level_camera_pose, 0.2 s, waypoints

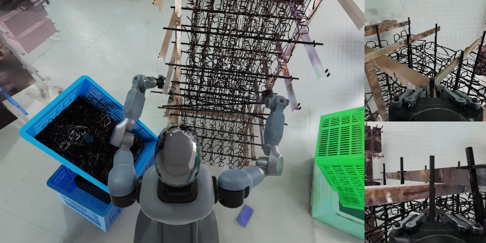R 601 983 936, 13 55 83, -8 83 -54, 12. L -74 977 1026, 54 56 63, 10 -79 61, 16. Camera 1676, 2 82 57, 100 -2 0
R650746484513555583492583446012 L482744506554556563510421561016

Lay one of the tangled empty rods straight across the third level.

R650746484513555582492583445000 L482744506554556563510422561000
